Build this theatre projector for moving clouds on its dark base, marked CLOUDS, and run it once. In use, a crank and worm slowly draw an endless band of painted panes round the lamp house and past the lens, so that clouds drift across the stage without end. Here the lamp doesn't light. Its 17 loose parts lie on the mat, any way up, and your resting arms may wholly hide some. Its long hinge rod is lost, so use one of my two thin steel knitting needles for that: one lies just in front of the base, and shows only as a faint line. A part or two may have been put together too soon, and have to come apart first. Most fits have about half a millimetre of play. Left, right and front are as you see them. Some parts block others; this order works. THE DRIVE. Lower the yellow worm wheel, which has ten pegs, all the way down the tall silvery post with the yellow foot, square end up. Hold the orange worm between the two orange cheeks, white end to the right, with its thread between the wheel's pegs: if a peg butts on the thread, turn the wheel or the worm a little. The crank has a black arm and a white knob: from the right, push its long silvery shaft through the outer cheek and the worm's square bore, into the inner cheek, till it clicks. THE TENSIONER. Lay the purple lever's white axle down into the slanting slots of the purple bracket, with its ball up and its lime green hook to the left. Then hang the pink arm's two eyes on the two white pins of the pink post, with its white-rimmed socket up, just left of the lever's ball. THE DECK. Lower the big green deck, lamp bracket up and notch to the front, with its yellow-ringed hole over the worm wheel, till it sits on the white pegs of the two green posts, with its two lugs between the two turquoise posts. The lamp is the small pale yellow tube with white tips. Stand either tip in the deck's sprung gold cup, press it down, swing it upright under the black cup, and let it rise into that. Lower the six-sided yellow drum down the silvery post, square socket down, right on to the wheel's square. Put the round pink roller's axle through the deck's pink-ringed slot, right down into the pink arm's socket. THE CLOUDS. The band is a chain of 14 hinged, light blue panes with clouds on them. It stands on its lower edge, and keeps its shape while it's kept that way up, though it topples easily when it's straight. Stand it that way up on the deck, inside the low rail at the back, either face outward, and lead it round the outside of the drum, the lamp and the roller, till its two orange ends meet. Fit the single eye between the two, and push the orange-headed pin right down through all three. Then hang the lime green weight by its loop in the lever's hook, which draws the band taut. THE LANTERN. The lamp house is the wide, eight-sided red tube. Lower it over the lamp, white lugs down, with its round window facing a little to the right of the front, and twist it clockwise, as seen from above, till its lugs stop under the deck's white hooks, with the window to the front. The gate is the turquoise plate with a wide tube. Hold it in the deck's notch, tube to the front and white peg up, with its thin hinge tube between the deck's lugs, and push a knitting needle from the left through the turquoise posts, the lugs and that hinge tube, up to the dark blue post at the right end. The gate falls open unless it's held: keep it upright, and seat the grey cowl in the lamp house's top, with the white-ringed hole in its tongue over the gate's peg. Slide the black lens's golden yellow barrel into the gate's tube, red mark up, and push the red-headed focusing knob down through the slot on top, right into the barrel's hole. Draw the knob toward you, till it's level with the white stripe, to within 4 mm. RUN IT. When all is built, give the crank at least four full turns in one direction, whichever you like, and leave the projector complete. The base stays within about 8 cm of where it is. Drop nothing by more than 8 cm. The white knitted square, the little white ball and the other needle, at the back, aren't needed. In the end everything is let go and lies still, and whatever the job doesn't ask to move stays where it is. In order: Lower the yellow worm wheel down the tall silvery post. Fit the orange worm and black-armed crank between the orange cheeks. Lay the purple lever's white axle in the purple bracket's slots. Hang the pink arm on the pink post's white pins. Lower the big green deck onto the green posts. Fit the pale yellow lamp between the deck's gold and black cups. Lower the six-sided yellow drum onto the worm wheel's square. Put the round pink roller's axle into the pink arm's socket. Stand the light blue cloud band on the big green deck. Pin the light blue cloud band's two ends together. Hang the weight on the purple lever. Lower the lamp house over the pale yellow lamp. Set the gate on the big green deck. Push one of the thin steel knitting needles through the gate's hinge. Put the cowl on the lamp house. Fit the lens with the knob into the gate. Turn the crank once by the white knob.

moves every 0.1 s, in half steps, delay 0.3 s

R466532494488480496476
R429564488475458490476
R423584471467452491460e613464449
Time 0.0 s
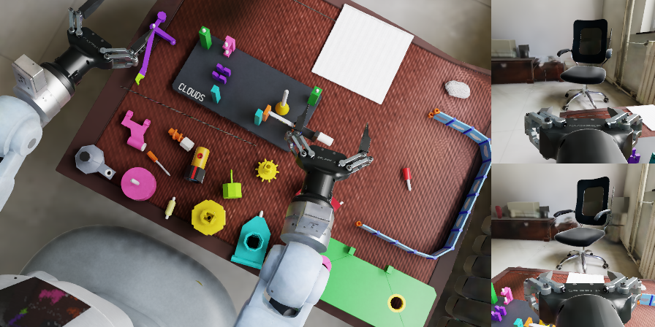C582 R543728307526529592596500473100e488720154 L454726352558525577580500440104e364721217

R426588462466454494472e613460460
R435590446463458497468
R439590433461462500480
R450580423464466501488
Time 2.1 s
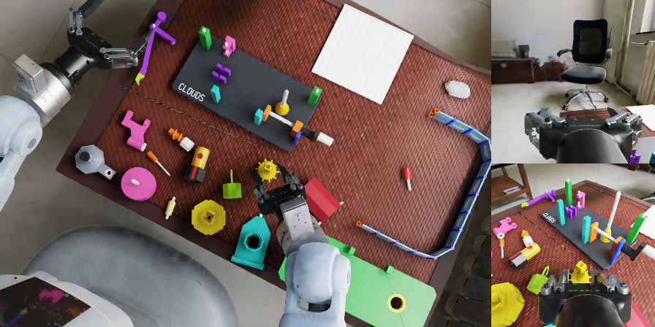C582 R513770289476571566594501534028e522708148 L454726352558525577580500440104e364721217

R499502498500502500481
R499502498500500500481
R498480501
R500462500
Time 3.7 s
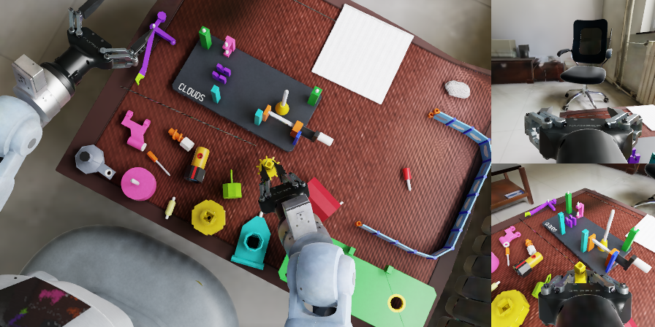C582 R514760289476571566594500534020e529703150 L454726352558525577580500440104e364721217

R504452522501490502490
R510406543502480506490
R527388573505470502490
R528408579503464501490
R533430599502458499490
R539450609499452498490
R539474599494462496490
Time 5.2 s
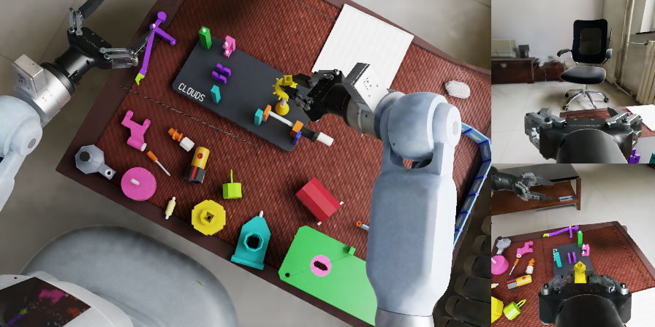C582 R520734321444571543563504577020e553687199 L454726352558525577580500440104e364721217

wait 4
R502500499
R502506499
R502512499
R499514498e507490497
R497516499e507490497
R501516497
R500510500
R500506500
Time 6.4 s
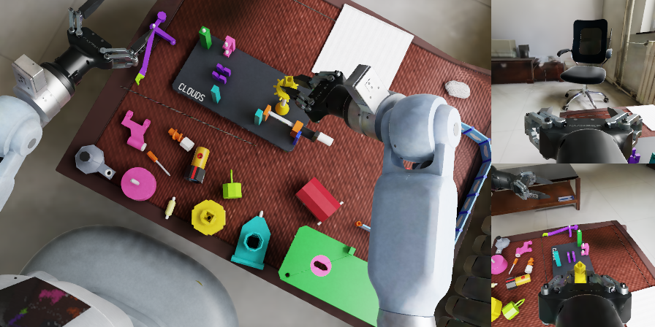C582 R520736321444571542563504577020e554686198 L454726352558525577580500440104e364721217

R500504500
hold
hold
hold
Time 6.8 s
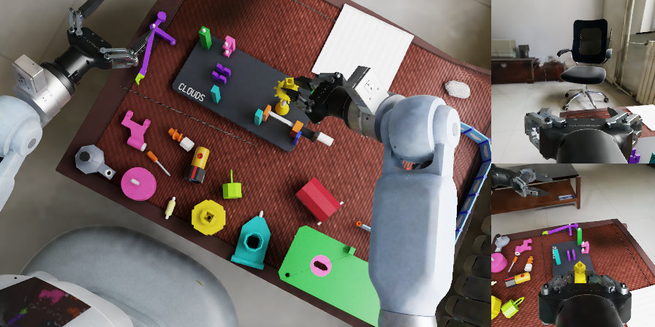C582 R521737321444571542563504577020e554686198 L454726352558525577580500440104e364721217

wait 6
R498516501
R498532501
R500542500
R501542497
R501544497
R502552499
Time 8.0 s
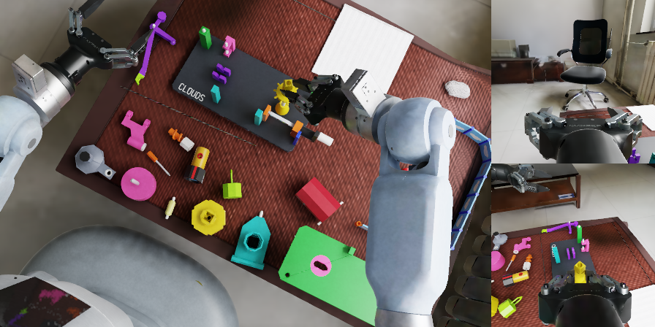C582 R520742321444571543563503578020e553688198 L454726352558525577580500440104e364721217

R502558499
R500550500
R500524500
R500520500
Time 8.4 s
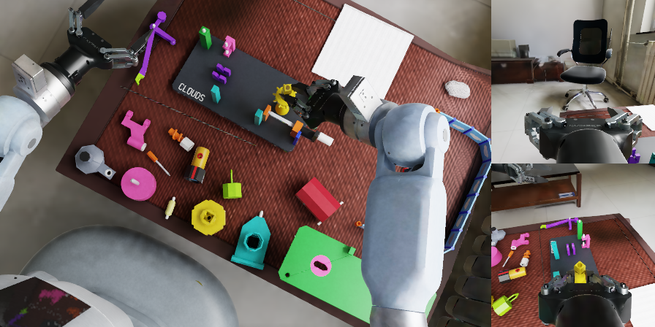C582 R520751321444571542563504577020e551690199 L454726352558525577580500440104e364721217

R500520500
R500520500
R500516500
R500512500
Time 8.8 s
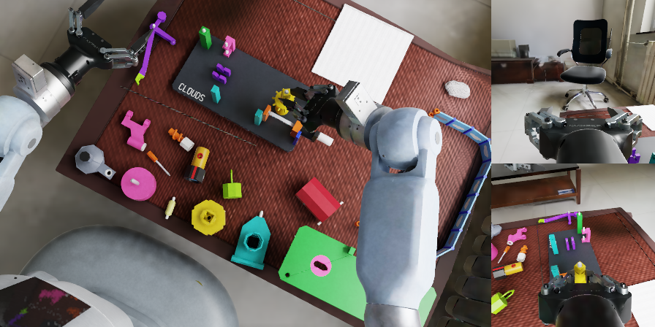C582 R520755321444571543563504577020e550691199 L454726352558525577580500440104e364721217

R500512500
R500514500
R500516500
R500508500
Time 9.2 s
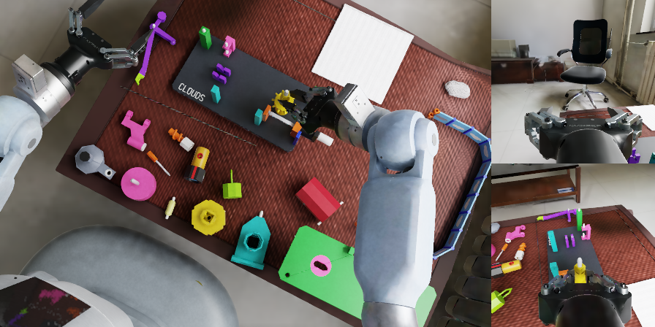C582 R520757321444571543563504577020e549692199 L454726352558525577580500440104e364721217

R500506500
R500506500
R500506500
R500506500
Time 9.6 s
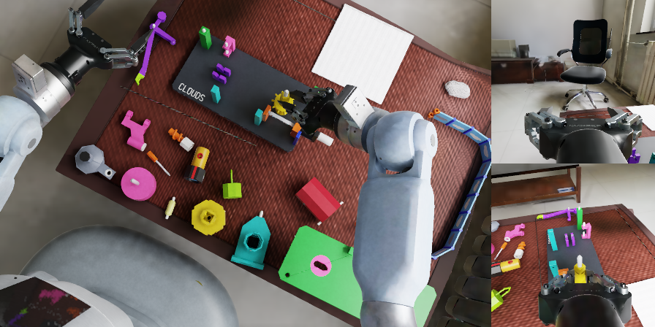C582 R520758321444571543563503577020e549692200 L454726352558525577580500440104e364721217

R500506500
R500506500
R500506500
R500506500
R500506500
R500506500
R500506500
R500506500
R500506500499500498516
R502506499499500498516
R500506500500500500513
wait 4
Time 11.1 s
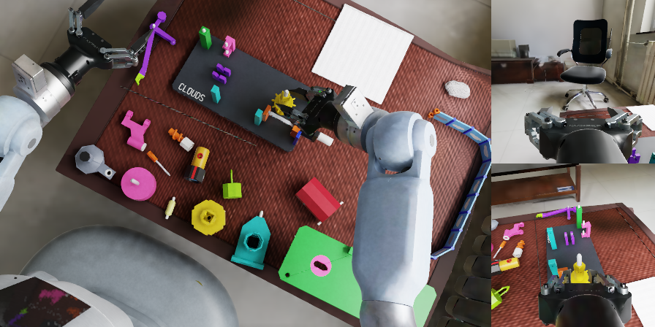C582 R520760321444571543563503577034e549692199 L454726352558525577580500440104e364721217

R514474491
R525450480
R551446455496488482500
R562454432490476467500
R560508433490476467500
R553566437489478472500
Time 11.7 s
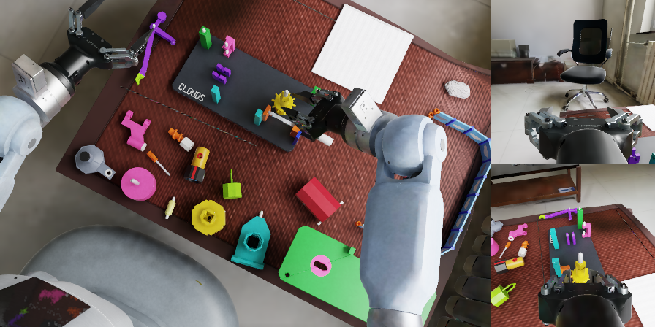C582 R526754315446575539560503580034e552689197 L454726352558525577580500440104e364721217

R526560456490488485500
R511518485496498495500
R504498500
Re505488502
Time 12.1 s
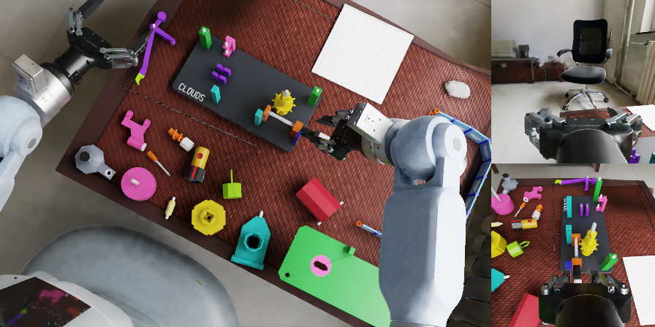C582 R536760303456586526548498587034e557682194 L454726352558525577580500440104e364721217

Re505488502
R504500499
hold
hold
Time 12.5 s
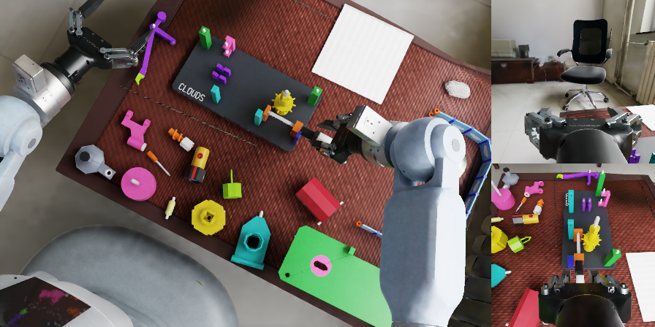C582 R536760303457586526548498587034e557681194 L454726352558525577580500440104e364721217

hold
hold
hold
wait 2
R495512504499500503500
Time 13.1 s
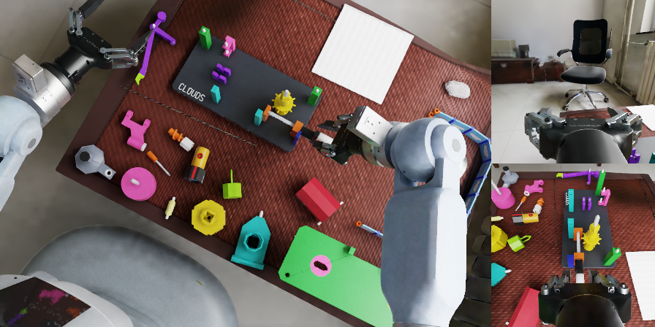C582 R536760303457587526548498587034e557681194 L454726352558525577580500440104e364721217

R491522505
R491526504497500503500
R494520500
R496518500
R496518500
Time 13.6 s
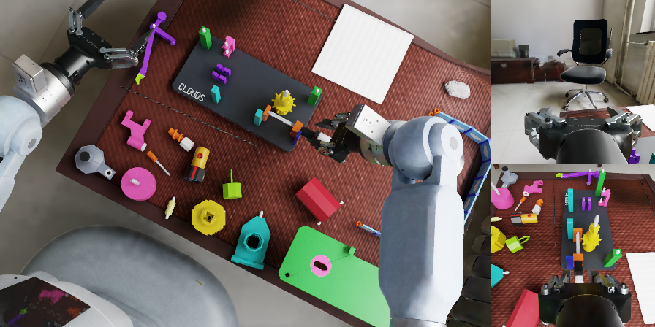C582 R535763304456586525548499588034e557682196 L454726352558525577580500440104e364721217

R494520500e502496506
R495516498e504494505
R499512498
R501510502
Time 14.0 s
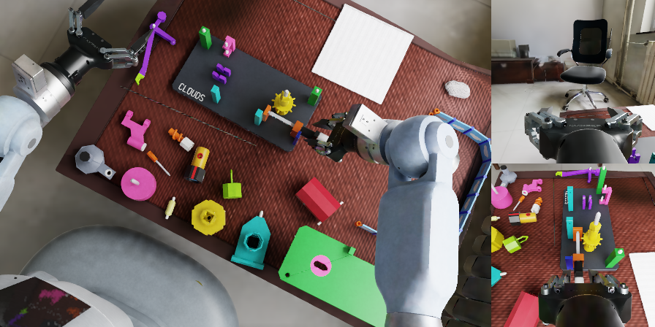C582 R533766304455586525548500588034e556683197 L454726352558525577580500440104e364721217

R498508501498502501466
R498506501498500501466
R500504500500500500478
R500502500500500500484
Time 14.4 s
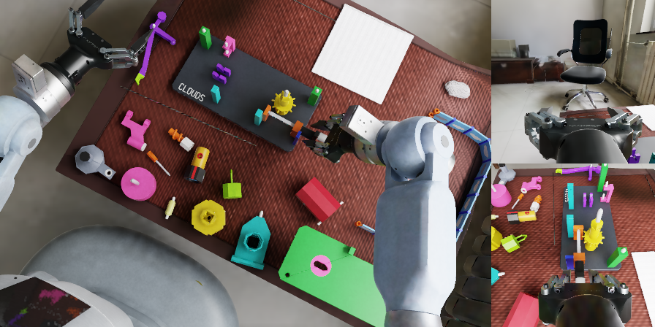C582 R533767305455586525549500587023e556683198 L454726352558525577580500440104e364721217

R500502500500500500484
R500502500500500500484
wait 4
R503502497
R509502495
R512502493
R515502490
R523502487
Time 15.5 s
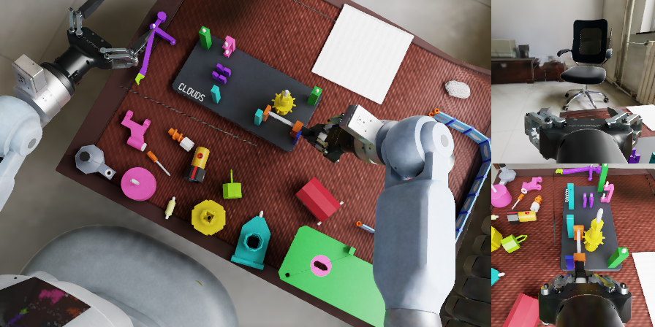C582 R533767305455586525548500588018e556683198 L454726352558525577580500440104e364721217

R526504484
R523502487
R515502490
R515500490
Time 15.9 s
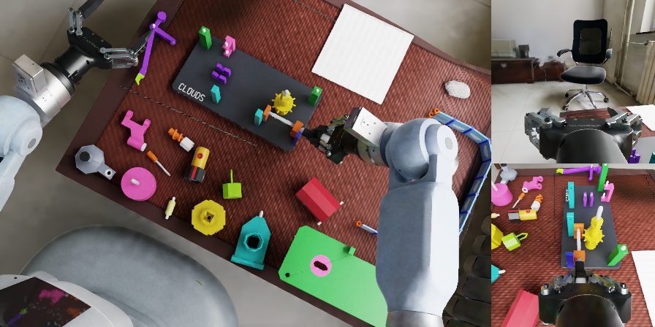C582 R536768303455586525548500588018e557682197 L454726352558525577580500440104e364721217

R517500489
R512500491e509486496
R507500495e507488497
R505500496
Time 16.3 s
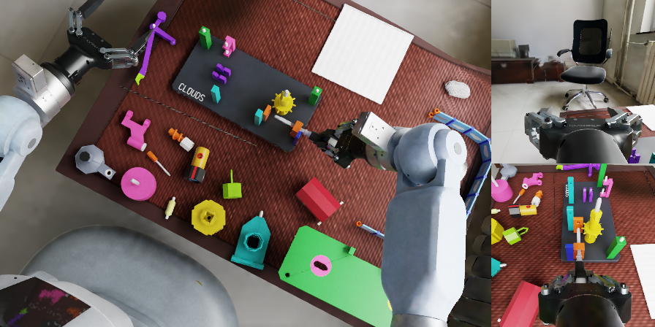C582 R539768302455586525548500588018e557681196 L454726352558525577580500440104e364721217

R503500497
hold
hold
hold
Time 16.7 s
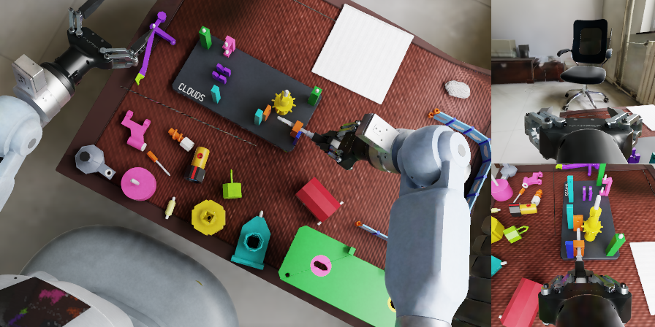C582 R540768301456586526548498588018e559680192 L456726351562524575577501436103e358719220

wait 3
R513500495512500493490 L511522472506530504488
R526500488525500486490 L522546445510558509488
R530500482528502483490 L508572441509564518478
R524498485529500485490 L514570439509564518485
R520496486529498485490 L516566441508564522478
R522496485529500485490 L519566437508564527485e455462607
R518496487529498487490 L521562441509562531478
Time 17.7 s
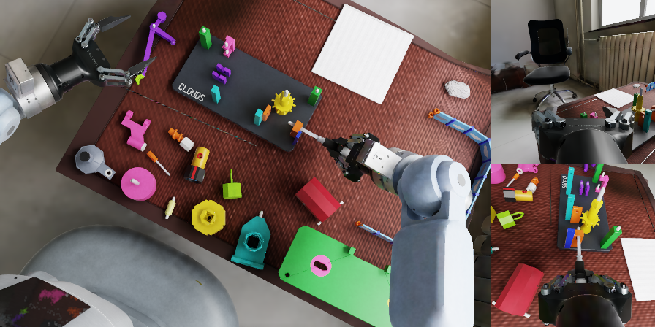C582 R548768298467584544547475585018e560677180 L460738337587528540538513408079e345713233

R520498484527498488490 L522564438508560533484
R513498489518500491490 L524560438506556538481
R502498493509500496490 L525560435505554543488
R494494502 L527556434505552547492
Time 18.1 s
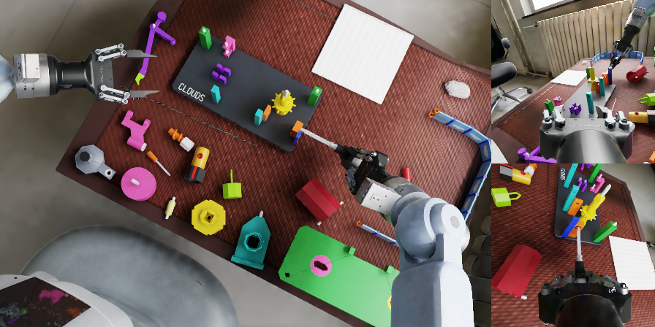C582 R553767295475577559543454578018e560674169 L464752322588548501490521403054e341707254

R498496501 L527556434506548549500
R500496504 L532552432504544552500
R498496505 L535554427502540557500
R499498503 L527528458501524532500
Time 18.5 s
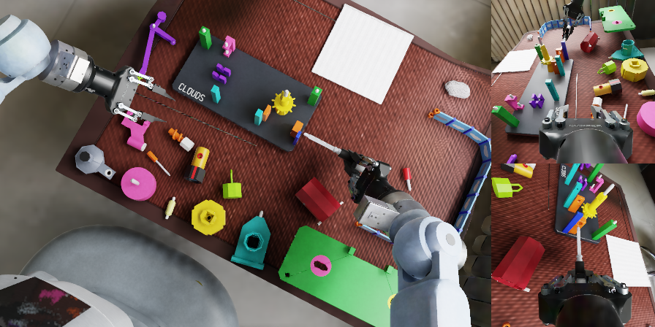C582 R553767294476575561542451577018e560673166 L468765308560576475449512415044e351704273

L515504488501508508500e515474541
L493506505e491474527
L495504504
hold
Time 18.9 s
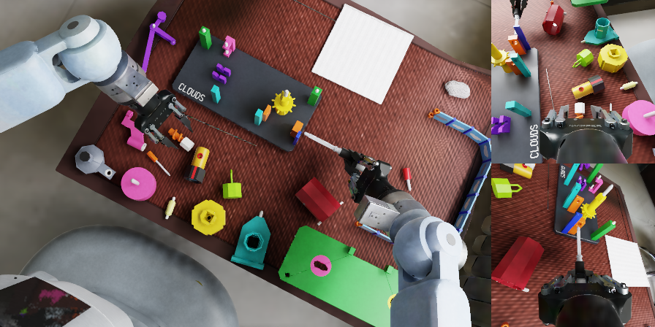C582 R553767295476575562542451576018e560673166 L472770300541586468437501423044e362703283

hold
hold
hold
L503518497
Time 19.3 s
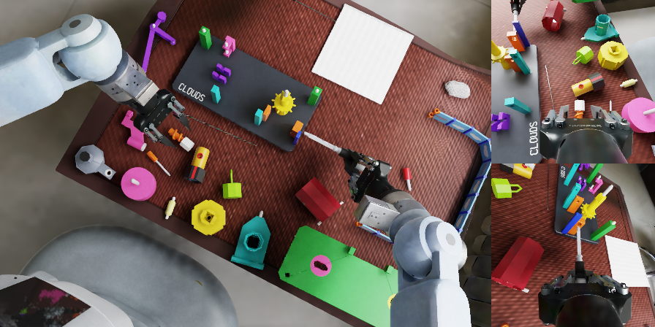C582 R553767295476575562542451576018e560673166 L472770301539586469436501423044e361701285

L508536493
L508538488
L507530489e505496507
L506520493e500490513
L501514497
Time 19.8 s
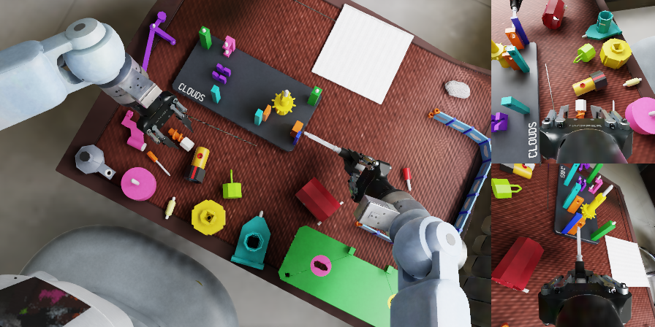C582 R553767295475575562542451576018e560673166 L473776299540586469437501423044e362701285

L500508500500502500460
L500502500499502498460
L500500500500500500469
L500500500500500500480
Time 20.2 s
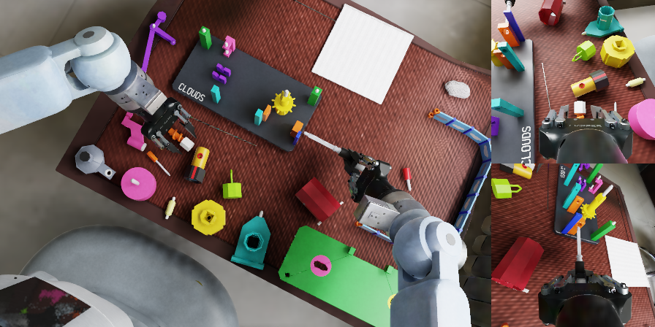C582 R553767295475575562542451576018e560673166 L474779299539586468436501423027e363701286

L503500501500500500480
L502498499500500500480
L502480499
L500460500
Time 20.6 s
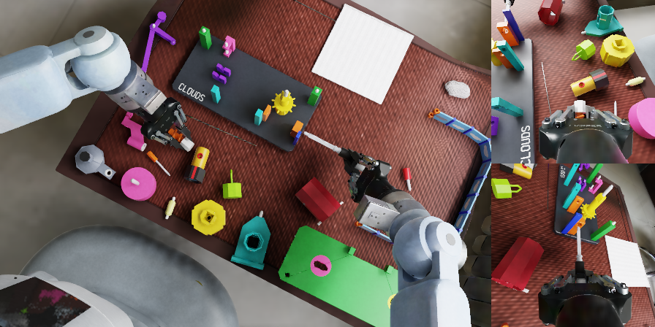C582 R553767295475575562542451576018e560673166 L474779299539586468436501423021e362701286

L501448504
L502446506
L501466504e489478517
L501488504e492484514
L496502501
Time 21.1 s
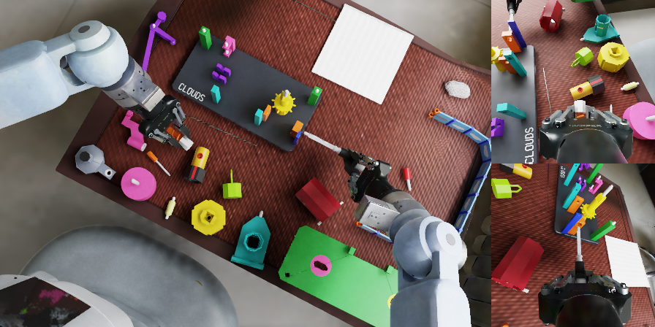C582 R553767295475575562542451576018e560673166 L474770298539586468436500423021e362699288

hold
hold
hold
hold
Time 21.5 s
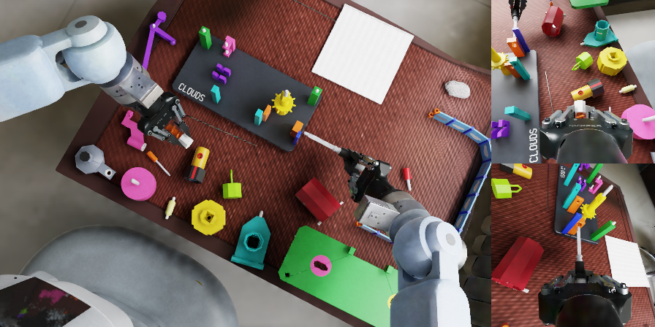C582 R553767295475575562542451576018e560673166 L474768299539586468436501423021e360697289

hold
L523482459512496491490
L546464419523492483490
L585468413533494475490
L613484443541492472490
L623490469546492470490
L621492487552492468490
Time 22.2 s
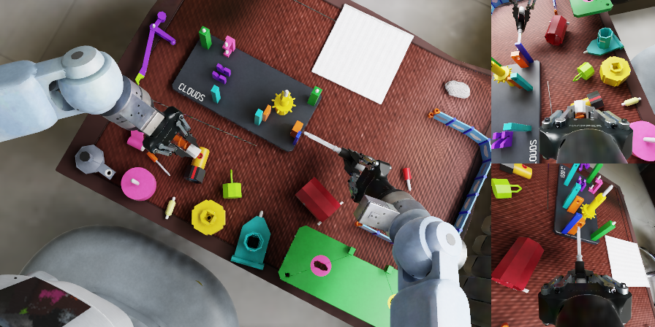C582 R553767295475575562542451576018e560673166 L483765291550586487443521421021e359701284

L608488515555494469490e547560425
L597488530555496471490e546556423
L583496563546496474490
L573506581539500479490
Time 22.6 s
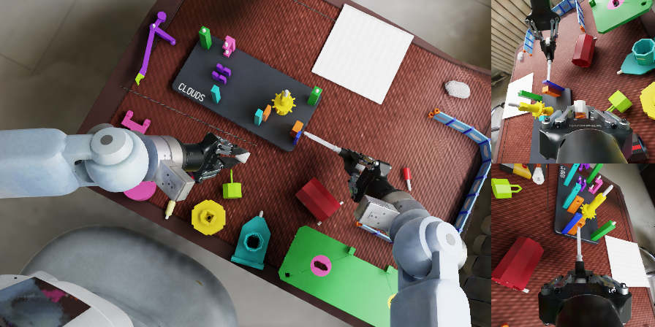C582 R553767295475575562542451576018e560673166 L512760293571565527460569439021e368712273

L549508573526498488490
L527512550512498498490e530510489
L515502522506500498490e517508487
L502504510
